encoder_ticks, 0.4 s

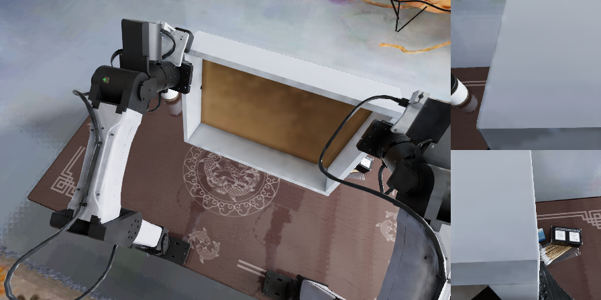R joints 0 85 113 -67 5 7, 376 -241 399, 77 -8 -64, -15 -99 -5, 16. L joints 3 91 115 -60 8 5, 422 235 395, 79 -8 -60, -10 -100 1, 14. Camera 41 12 828, 40 13 -91, 30 -95 0
2050,3020,3329,1288,2108,2132,16,2085,3085,3352,1362,2134,2100,14

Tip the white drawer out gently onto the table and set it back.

2260,3111,3389,1083,2192,2273,0,2280,3189,3480,1066,2207,2297,0
